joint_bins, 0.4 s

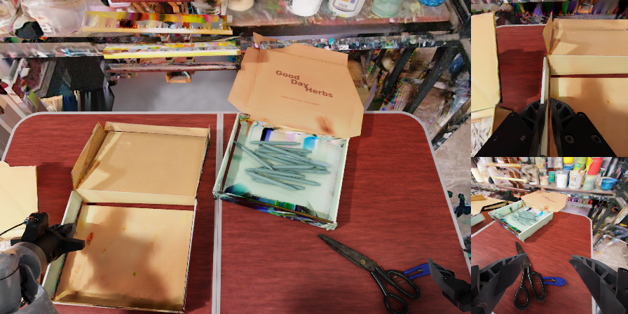R joints -130 -76 151 -121 9 28 71, 250 -416 166, 75 29 -59, 35 -94 -1, 79. L joints 101 -93 -130 -114 39 42 -64, 352 387 43, 65 -3 -76, -5 -100 -1, 4. Camera 103 -4 835, 48 0 -88, 0 -100 0

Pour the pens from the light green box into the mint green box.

128 128 128 128 128 128 128 255 128 126 127 134 126 121 133 0
